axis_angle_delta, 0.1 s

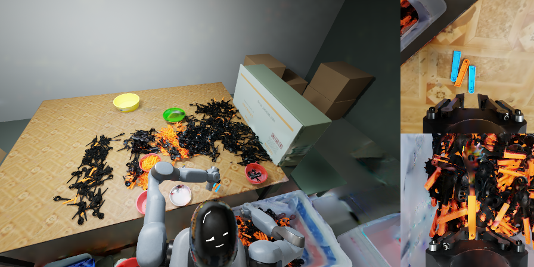R 367 -339 -206, 3 -10 -99, -94 -34 1, 13. L 573 -73 86, 41 -16 -90, 36 93 0, 23. Camera -109 45 1310, 70 2 -71, 7 -100 3

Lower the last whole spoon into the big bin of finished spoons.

right position: 0.1 -0.1 0.0; rotation: 0.77 -0.63 0.05 0.2; gripper: 0.0
left position: 0.1 0.1 -0.2; rotation: 0.66 0.27 0.70 0.2; gripper: 2.4
